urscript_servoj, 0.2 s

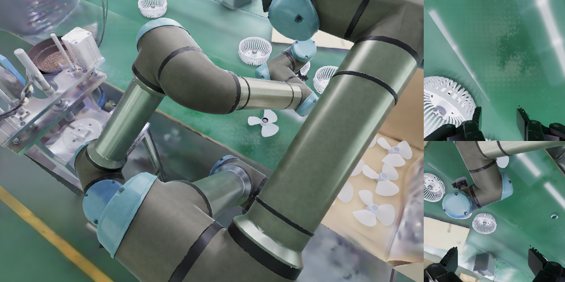R joints 54 -128 101 -95 -70 -39, 379 -229 514, 60 -1 -80, -13 98 -11, 87. L joints 29 -48 78 -137 -66 -87, 596 -334 77, 48 -1 -88, -44 86 -25, 48. Camera -210 -40 864, 53 -1 -85, 0 -100 1
servoj([0.9367, -2.2341, 1.7697, -1.6628, -1.2264, -0.6873]) # right
rq_move(1) # right
servoj([0.5100, -0.8413, 1.3697, -2.3890, -1.1467, -1.5124]) # left
rq_move(115) # left

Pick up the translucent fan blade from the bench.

servoj([0.4950, -0.9451, 1.4782, -2.2791, -1.3164, -1.7815]) # left
rq_move(116) # left
